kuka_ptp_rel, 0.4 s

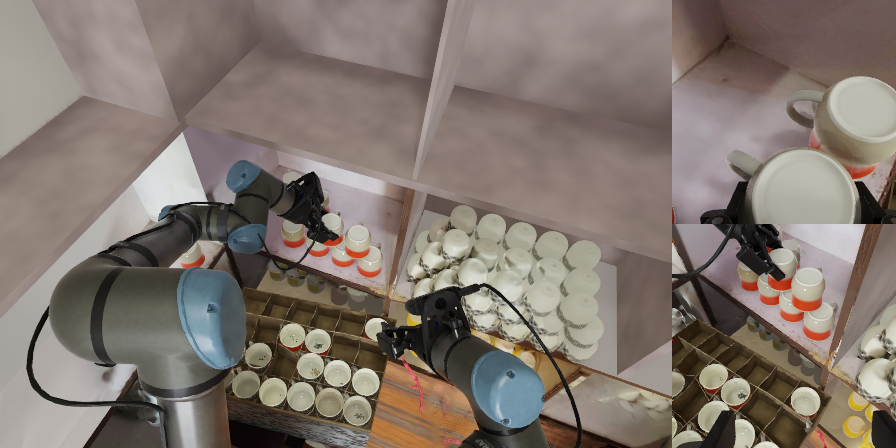R joints -41 -75 -131 -20 83 8, 454 -40 273, 56 43 -71, 61 -80 0, 87. L joints -75 -120 -95 -43 52 72, 732 196 120, 32 -58 -75, -87 -49 0, 67. Camera 80 -20 1002, 59 19 -78, 30 -95 0

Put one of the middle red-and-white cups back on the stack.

L: PTP_REL {A1 -0.04, A2 -0.36, A3 -0.14, A4 0.52, A5 0.06, A6 -0.02}
L: GRIP(47.9)
